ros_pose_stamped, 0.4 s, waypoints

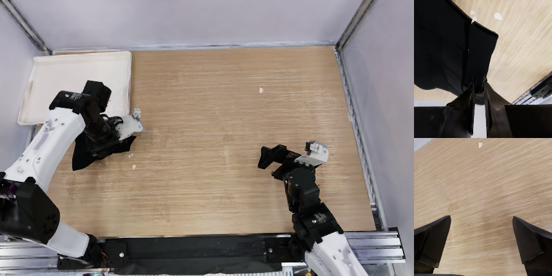R 263 -255 119, 94 -3 -35, -18 -90 -40, 93. L 291 268 113, -3 -8 -100, -93 -36 6, 12. Camera -2 -43 918, 38 0 -93, -3 -100 -1
right_pose: {position: {x: 0.2632, y: -0.2550, z: 0.1194}, orientation: {x: -0.799, y: 0.194, z: -0.558, w: 0.116}}
right_gripper: {position: 0.0926}
left_pose: {position: {x: 0.2911, y: 0.2682, z: 0.1130}, orientation: {x: 0.824, y: -0.565, z: 0.010, w: 0.043}}
left_gripper: {position: 0.0117}

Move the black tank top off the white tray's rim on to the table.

right_pose: {position: {x: 0.2632, y: -0.2550, z: 0.1195}, orientation: {x: -0.799, y: 0.194, z: -0.558, w: 0.116}}
left_pose: {position: {x: 0.2517, y: 0.2161, z: 0.0891}, orientation: {x: 0.800, y: -0.590, z: 0.099, w: -0.049}}
left_gripper: {position: 0.0000}
